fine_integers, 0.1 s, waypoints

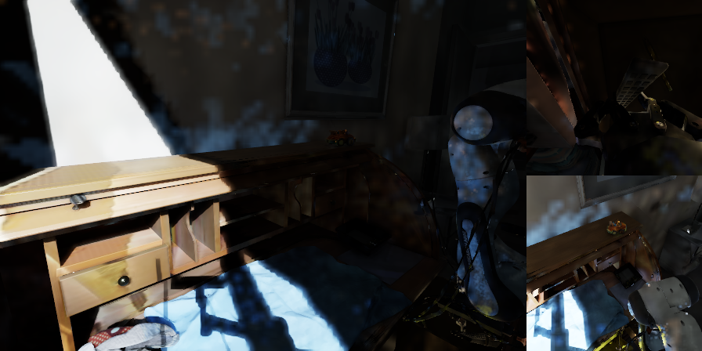R 252 -213 94, -7 -23 -97, 100 -6 -6, 54. Camera 170 671 722, 75 -63 -22, -65 -76 -1
25228,-21303,9409,21787,20721,-3240,5420

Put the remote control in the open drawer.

27601,-24258,6508,21152,20490,-4017,2560
